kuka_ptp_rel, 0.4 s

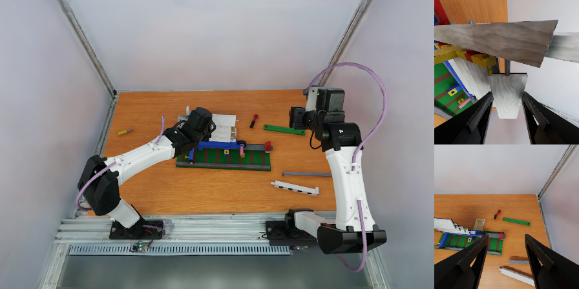R joints 2 65 84 -57 0 0, 315 -293 348, 78 3 -63, 4 -100 -1, 57. L joints -45 90 70 -15 -24 -111, 373 28 232, 81 -25 -53, 53 -6 85, 45. Camera -173 -9 944, 52 0 -85, 0 -100 0

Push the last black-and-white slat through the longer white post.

R: GRIP(57.1)
L: PTP_REL {A1 0.71, A2 -0.81, A3 -0.75, A4 0.13, A5 0.68, A6 0.54}
L: GRIP(34.1)
